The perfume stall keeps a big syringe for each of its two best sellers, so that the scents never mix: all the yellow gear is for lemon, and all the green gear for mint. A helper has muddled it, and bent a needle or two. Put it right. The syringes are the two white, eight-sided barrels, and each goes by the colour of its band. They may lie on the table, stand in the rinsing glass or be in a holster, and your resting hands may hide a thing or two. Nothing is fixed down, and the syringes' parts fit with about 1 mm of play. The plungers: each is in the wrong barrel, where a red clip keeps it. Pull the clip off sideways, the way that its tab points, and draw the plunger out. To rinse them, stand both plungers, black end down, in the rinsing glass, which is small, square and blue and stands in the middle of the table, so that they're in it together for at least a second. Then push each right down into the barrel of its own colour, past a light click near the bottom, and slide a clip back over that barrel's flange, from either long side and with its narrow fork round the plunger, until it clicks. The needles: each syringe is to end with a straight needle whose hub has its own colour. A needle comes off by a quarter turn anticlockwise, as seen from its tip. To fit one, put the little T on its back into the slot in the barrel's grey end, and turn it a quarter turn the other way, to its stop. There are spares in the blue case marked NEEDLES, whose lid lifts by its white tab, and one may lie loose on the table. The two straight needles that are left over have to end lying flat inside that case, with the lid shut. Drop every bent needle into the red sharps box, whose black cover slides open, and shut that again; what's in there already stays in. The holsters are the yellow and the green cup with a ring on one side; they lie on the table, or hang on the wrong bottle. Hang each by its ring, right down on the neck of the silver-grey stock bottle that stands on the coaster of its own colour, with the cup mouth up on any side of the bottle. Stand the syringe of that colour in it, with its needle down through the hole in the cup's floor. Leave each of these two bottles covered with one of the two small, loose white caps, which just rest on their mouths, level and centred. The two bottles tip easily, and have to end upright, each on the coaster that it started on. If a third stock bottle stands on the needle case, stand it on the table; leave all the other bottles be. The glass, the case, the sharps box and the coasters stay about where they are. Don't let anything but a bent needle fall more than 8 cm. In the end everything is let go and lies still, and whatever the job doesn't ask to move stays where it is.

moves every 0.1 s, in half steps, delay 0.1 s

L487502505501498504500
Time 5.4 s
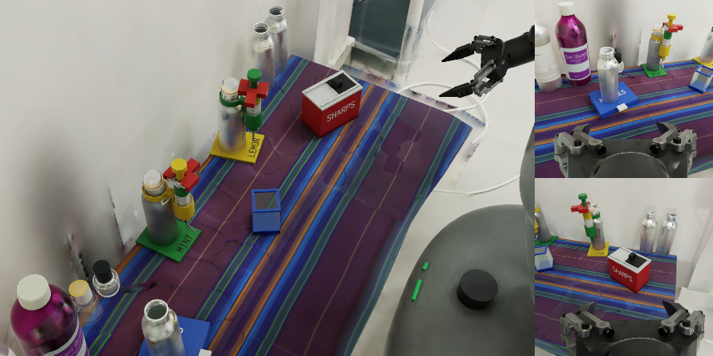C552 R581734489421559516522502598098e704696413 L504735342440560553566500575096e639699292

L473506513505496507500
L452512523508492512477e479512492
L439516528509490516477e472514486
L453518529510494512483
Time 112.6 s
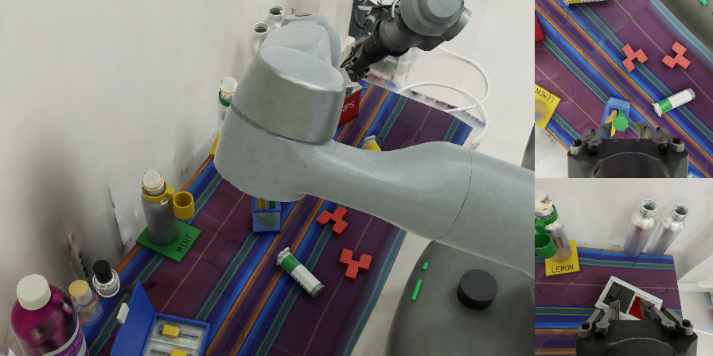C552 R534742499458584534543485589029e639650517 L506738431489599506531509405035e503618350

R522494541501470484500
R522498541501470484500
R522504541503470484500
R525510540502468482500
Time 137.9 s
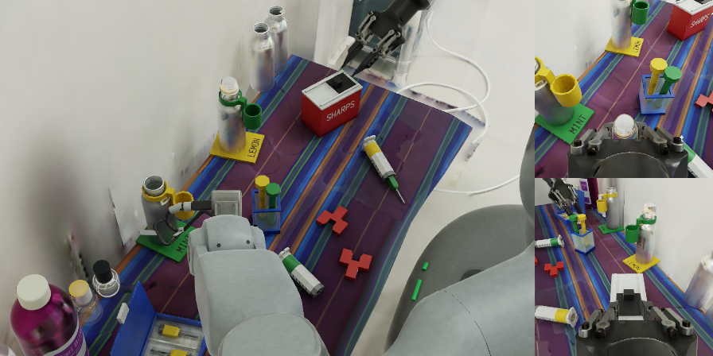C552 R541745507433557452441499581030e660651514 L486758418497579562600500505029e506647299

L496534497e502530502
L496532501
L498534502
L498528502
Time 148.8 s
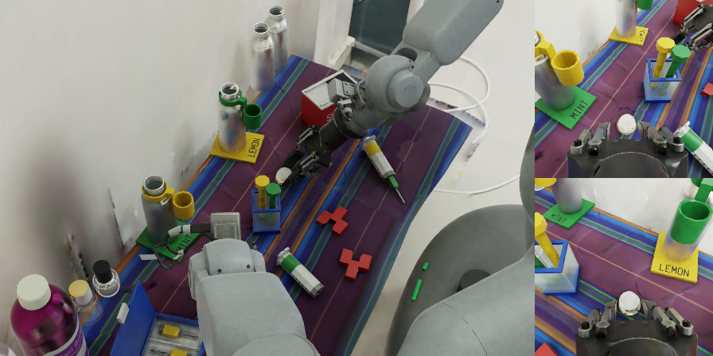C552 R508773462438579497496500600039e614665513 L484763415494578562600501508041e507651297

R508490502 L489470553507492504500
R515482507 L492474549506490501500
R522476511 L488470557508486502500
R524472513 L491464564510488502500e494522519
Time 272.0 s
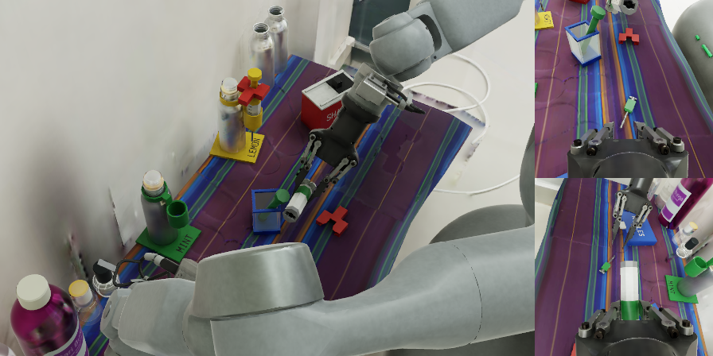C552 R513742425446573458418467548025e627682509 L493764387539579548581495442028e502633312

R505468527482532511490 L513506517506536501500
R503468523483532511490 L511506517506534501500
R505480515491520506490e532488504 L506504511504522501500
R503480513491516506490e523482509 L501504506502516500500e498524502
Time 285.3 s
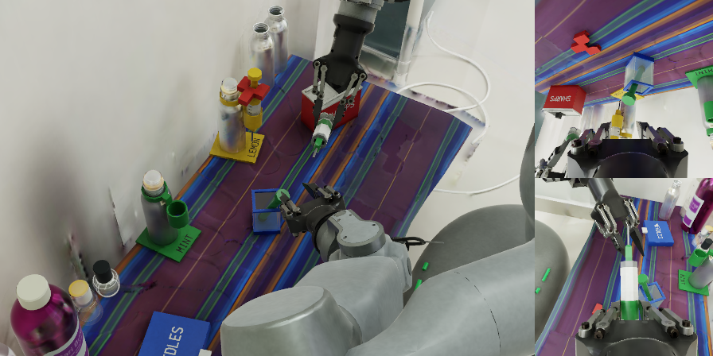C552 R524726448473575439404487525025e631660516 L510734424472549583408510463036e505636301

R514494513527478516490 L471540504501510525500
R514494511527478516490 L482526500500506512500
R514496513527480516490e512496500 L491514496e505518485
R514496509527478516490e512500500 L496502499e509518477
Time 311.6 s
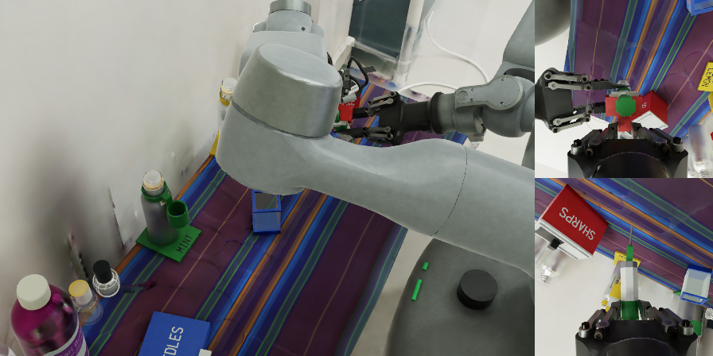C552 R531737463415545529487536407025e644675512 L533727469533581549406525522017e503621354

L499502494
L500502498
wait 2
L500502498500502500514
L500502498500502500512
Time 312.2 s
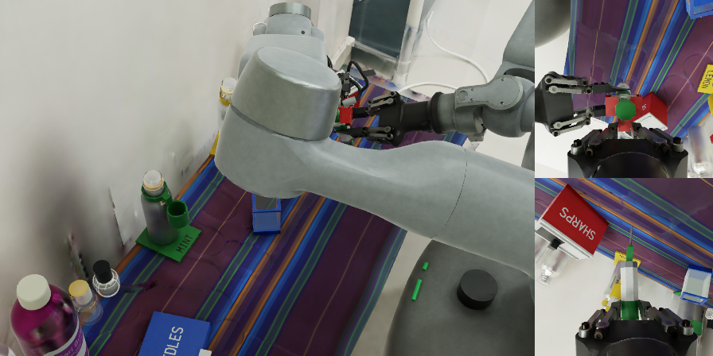C552 R531737463415545529487536408025e644675512 L533727468533581549406525522018e503621353

L500502498498500500511
hold
hold
hold
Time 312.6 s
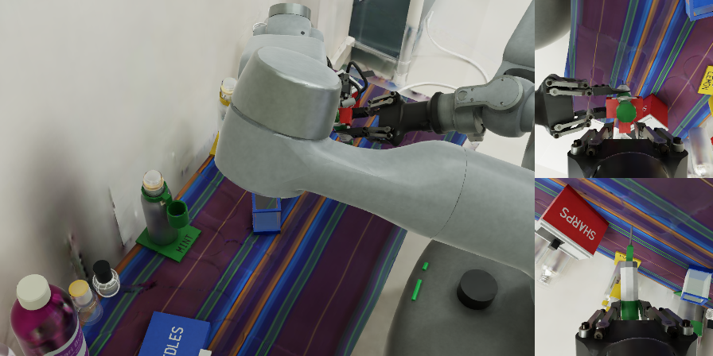C552 R531737463416545529487536408025e644675512 L533728468533581548406525523029e503621353

hold
L498492498
L495486495
L493466484
L493452476
L507438477
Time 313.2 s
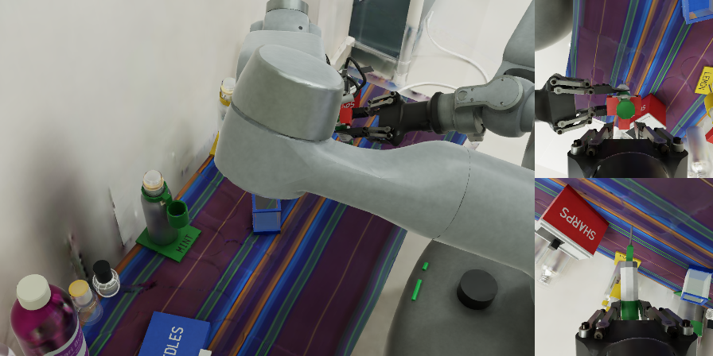C552 R531737463416545529487536408025e644675512 L531723465533582548406525522029e503618350

L523434478
L524446484e518448481
R490494498500498502490 L526456473e519446475
R479488494497496504490 L531460455
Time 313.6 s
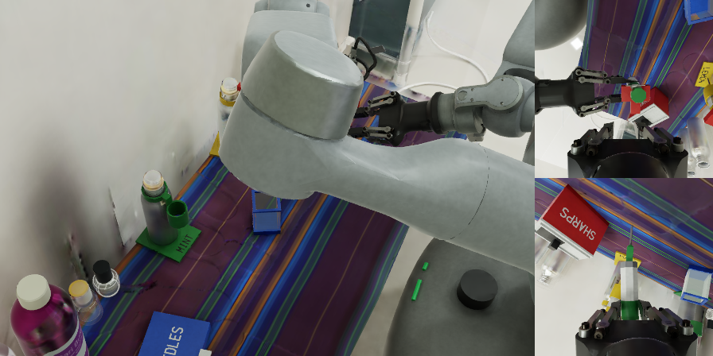C552 R531737463415545529487536407025e644675512 L534711462533581548406525522029e505610344

R476486495 L531464459
R460480494495496505490 L523480448
R444472487493492507490e488506500 L517492434e517468446
R437466489493492507490e488506500 L512498429e519468445
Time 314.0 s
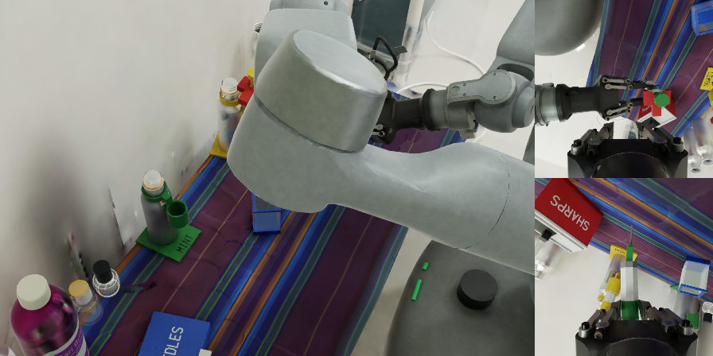C552 R526734461414544525490533406025e642675512 L538706452533581548406525522029e508604335

R435466489493492507490 L510506429
R431464486492490509490 L505514425
R429464486492490509490 L503516425
R430466484492490509490 L503520427
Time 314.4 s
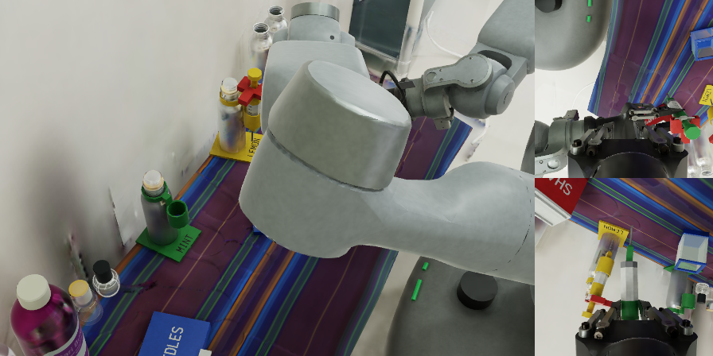C552 R513728458411542516495527404025e639675512 L539707438532581548406525522029e510601323

R429464477492490509490 L498524430
R431466476491490506490 L498526430e512506441
R432466474490490508490 L495526432e513508444
R432468472492490509490 L494530431
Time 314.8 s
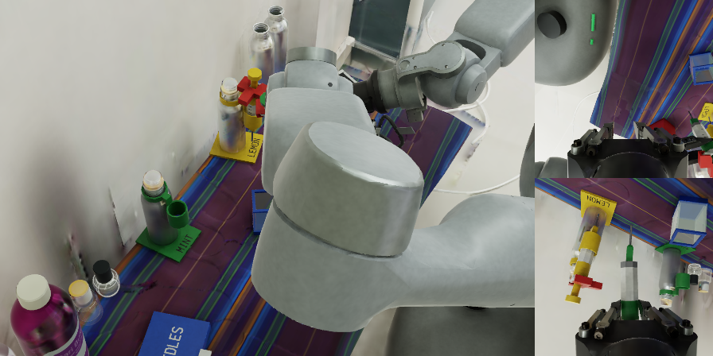C552 R500722454408538507501521402025e632676512 L537711424533581548406524523029e512603311

R433472468493490507490 L493530433
R431470466490490508490e458524485 L493526442
R432470462490490508490e458526483 L496522450
R434472462490490508490 L495520452
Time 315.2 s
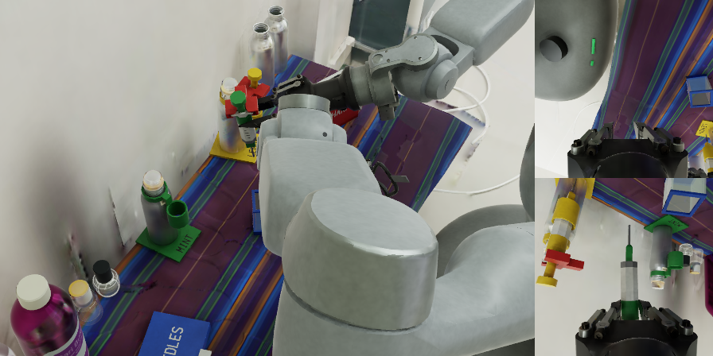C552 R488717448406534498507515401025e624678510 L535717412533582548406525522029e515606300

R437474457490490508490 L500512471
R440476455490490508490 L502504492
R443480450491490506490 L504498501
R446482446491490506490
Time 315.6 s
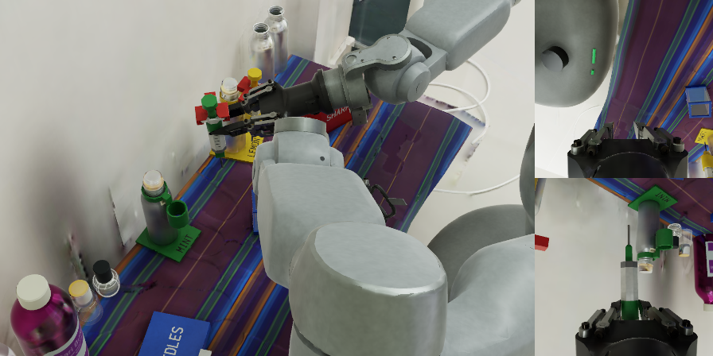C552 R476713439405529489514509401025e616682507 L534719407533581548406525522029e516608295

R452486443493490507490
R461490449493490507490
R469490461495492505490e476522479
R478494469495496503490e481520482
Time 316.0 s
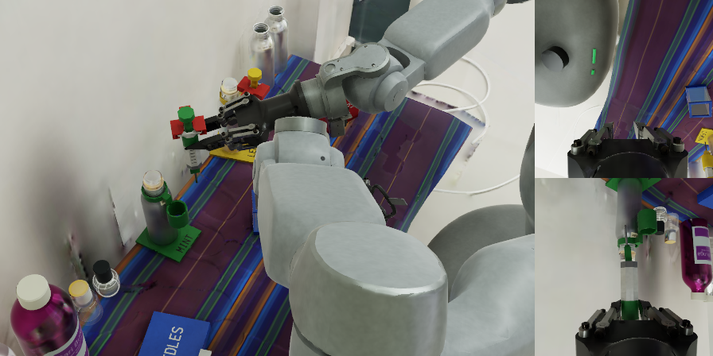C552 R468711430405525481520504402025e608685503 L534719407533581548406525522029e516608295

R481494472495496503490
R485496474495496503490
R487498481
R491498482498496502490
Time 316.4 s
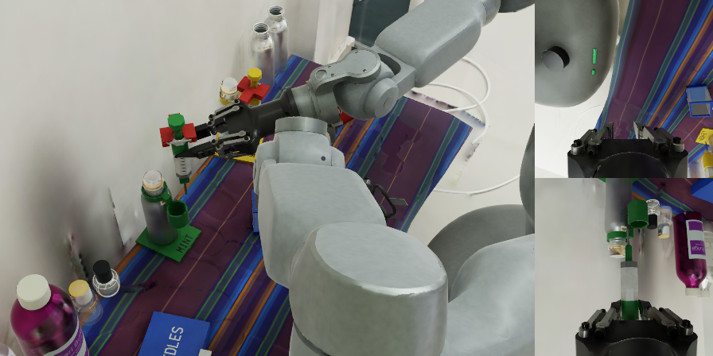C552 R465710425405523479522502403025e605687501 L534719407533581548406525522029e516608295

R493498482
R493500486
R493498486500498502490
R493498486
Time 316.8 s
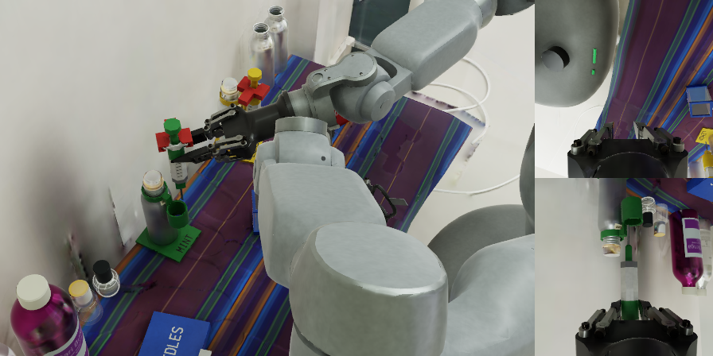C552 R464710423405522477524501403025e603688500 L534719407533581548406525523029e516608295

R494498489498498502490
R496498491
R499500496
R499500496
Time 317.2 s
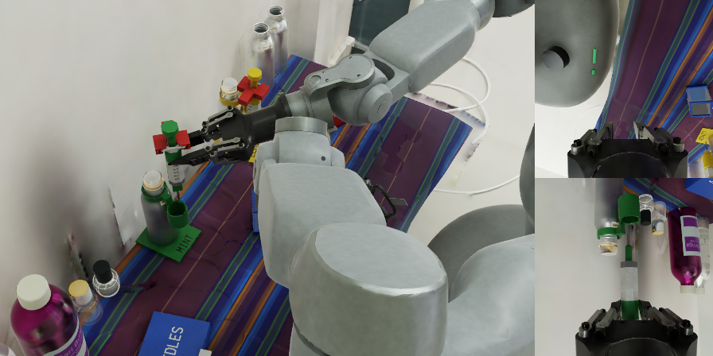C552 R463710422405521476524501403025e602688499 L534719407533581548406525523029e516608295

R499500496
R499500496
R499498494
R499498494
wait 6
R498504500
R496508499
R492520498502498498490
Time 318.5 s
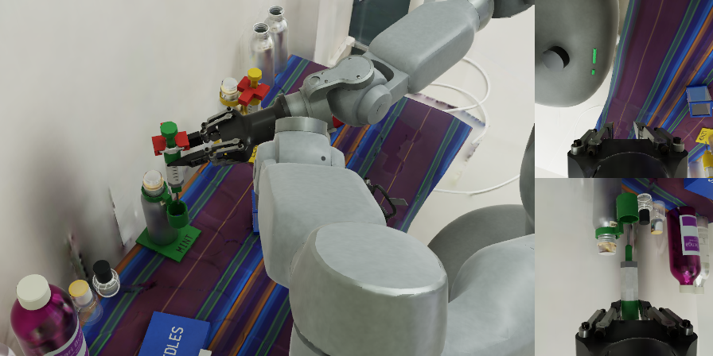C552 R463710421405521476525500403025e602688499 L534719407533581548406525523029e516608295

R491530496505498497490
R492542498
R494548499
R498554500
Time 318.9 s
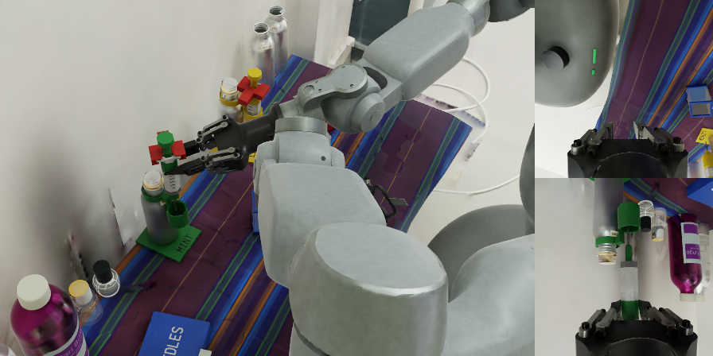C552 R461716421406522475526502403025e601690497 L534719407533581548406525523029e516608295

R500546502
R500530500
R500524500
R500520500
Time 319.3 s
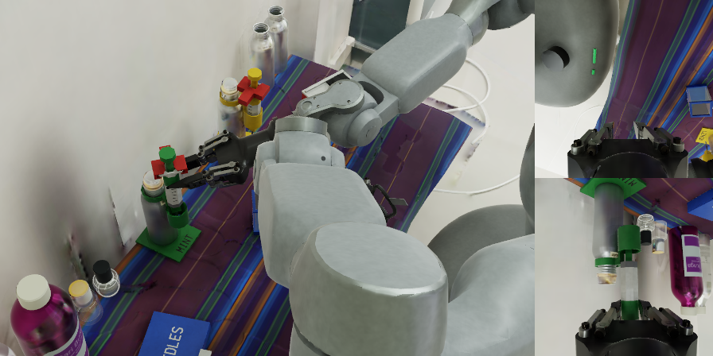C552 R461723421406523476525502403025e601692496 L534719407533581548406525523029e516608295

R500518500
R500514500
R500512500
R500512500
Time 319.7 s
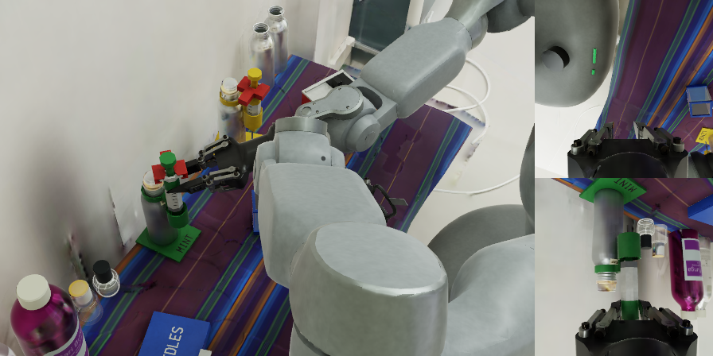C552 R461726421406523476525502403025e601693495 L534719407533581548406525523029e516608295

R500510500
R500512500
R500510500
R500512500
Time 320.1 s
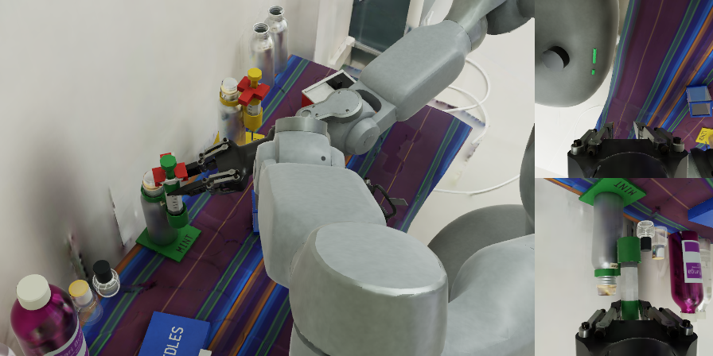C552 R460728421406522475526502403025e601694495 L534719407533581548406525523029e516608295

R502514502
R502514502
R502506502
hold
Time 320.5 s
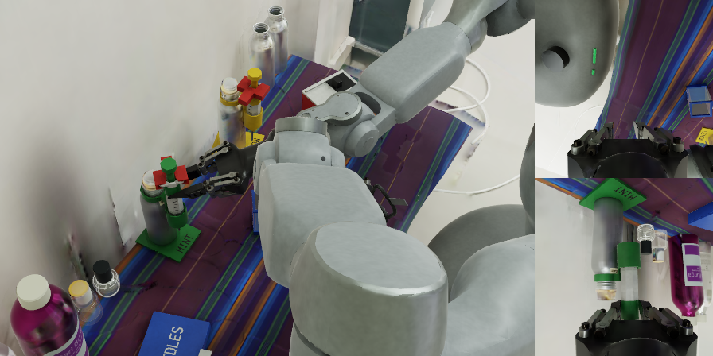C552 R461730421406523476525502403025e601694494 L534719407533581548406525523029e516608295

hold
R500506500
R500510500
R500520500
R500524500
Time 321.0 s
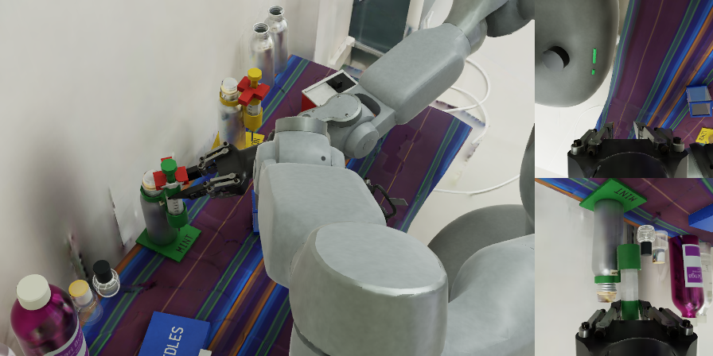C552 R461731421406523476526502403025e601694494 L534719407533581548406525523029e516608295

R500524500
R500520500
R500510500500500498514
R500506500500500498512
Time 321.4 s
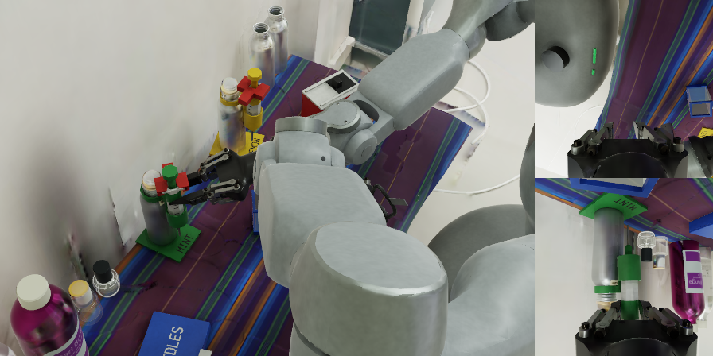C552 R461735421406523476525502403025e601696493 L534719407533581548406525523029e516608295

R500500500500500500510
hold
hold
hold
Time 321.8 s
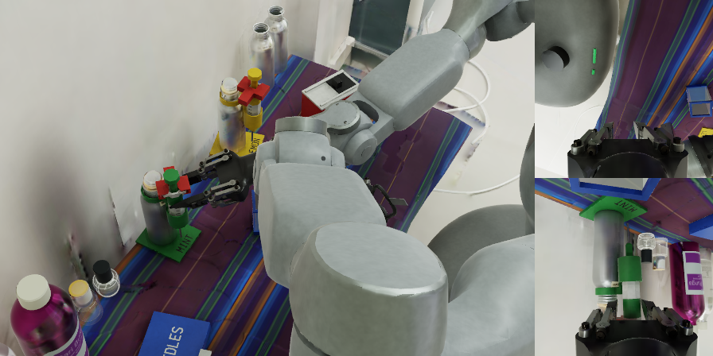C552 R461735421406523476525502403035e601696493 L534719407533581548406525523029e516608295

hold
R508498502
R516498503
R537494510
R554490515
R559484512
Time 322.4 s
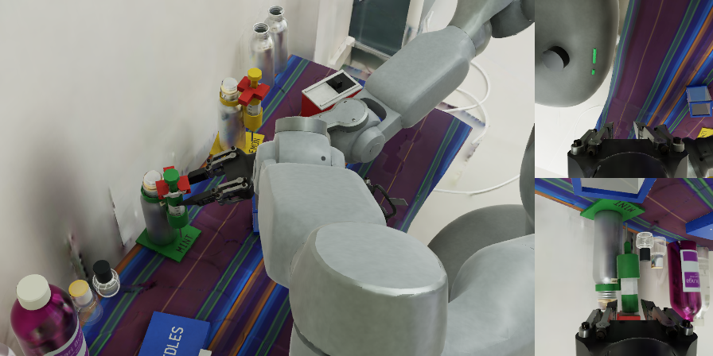C552 R465733422406523476526502403035e604695495 L534719407533581548406525523029e516608295

R549482508
R540484502
R532488502
R533482497
